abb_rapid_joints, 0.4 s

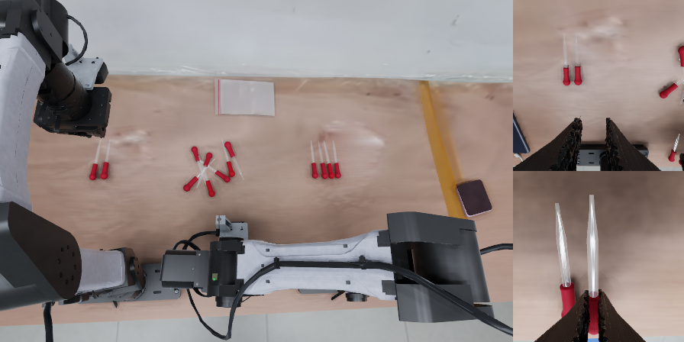R joints 87 91 49 -49 -1 88, 7 20 25, -2 -1 -100, -3 -100 2, 9. L joints 9 88 82 -83 1 9, 257 259 176, 0 -1 -100, -1 -100 1, 22. Camera -5 29 717, 32 -9 -94, -4 -100 9
T_ROB_R: MoveAbsJ [87.3,90.5,48.6,-48.9,-1.5,88.2], vmax, fine, tool0;
T_ROB_R: g_MoveTo 8.7;
T_ROB_L: MoveAbsJ [8.6,87.8,81.5,-83.4,0.6,9.0], vmax, fine, tool0;
T_ROB_L: g_MoveTo 22.3;

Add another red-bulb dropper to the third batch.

T_ROB_R: MoveAbsJ [87.3,91.9,47.2,-45.8,-2.3,88.1], vmax, fine, tool0;
T_ROB_R: g_MoveTo 23.7;
T_ROB_L: MoveAbsJ [6.9,87.4,80.6,-82.9,0.6,7.2], vmax, fine, tool0;
T_ROB_L: g_MoveTo 17.8;
